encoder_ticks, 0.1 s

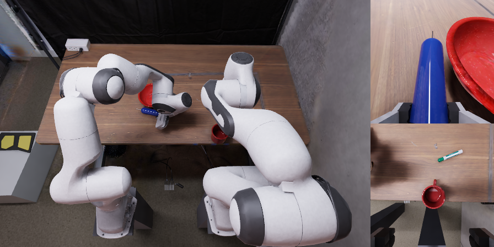R joints 1 -38 1 -159 0 120 46, 323 -243 309, -2 -2 -100, 1 -100 1, 78. L joints 5 40 -35 -125 77 122 -123, 465 71 23, 23 53 -82, 97 -22 13, 35. Camera -179 -43 1112, 47 -2 -88, -2 -100 2
2055,1611,2060,235,2044,3408,2571,78,2109,2497,1655,627,2926,3433,650,35

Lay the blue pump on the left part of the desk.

2055,1611,2060,235,2044,3408,2571,78,2140,2411,1620,555,2886,3446,664,26
